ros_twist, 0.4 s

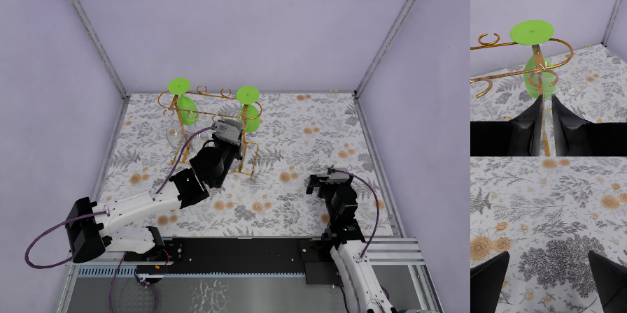R 246 -302 92, 97 -1 -23, 0 -100 5, 90. L 285 10 328, 92 -38 7, -38 -92 -1, 9. Camera -167 20 941, 51 0 -86, 0 -100 0

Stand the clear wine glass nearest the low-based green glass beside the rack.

right_twist: {linear: {x: 0.000, y: 0.000, z: 0.000}, angular: {x: 0.00, y: 0.00, z: 0.00}}
right_gripper: {position: 0.090}
left_twist: {linear: {x: -0.009, y: 0.000, z: 0.001}, angular: {x: 0.00, y: 0.00, z: -0.02}}
left_gripper: {position: 0.000}
